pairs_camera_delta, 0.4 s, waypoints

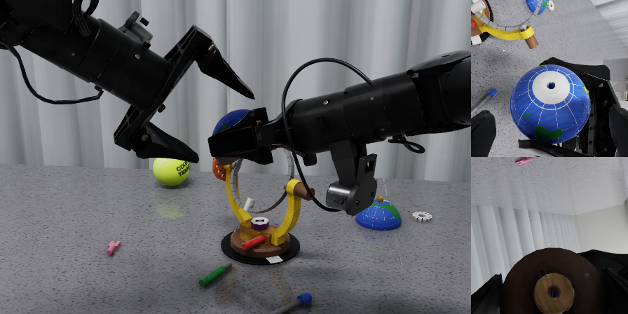R 8 -17 634, -83 16 54, -52 13 -84, 73. L -23 -39 614, 75 43 50, 61 -74 -27, 87. Camera 391, 0 -95 -32

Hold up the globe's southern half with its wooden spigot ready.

R: position x=-1 y=-1 z=-2 rotation rx=-0.1 ry=-0.7 rz=+0.1 grip=-40 | L: position x=+0 y=+0 z=+0 grip=+1
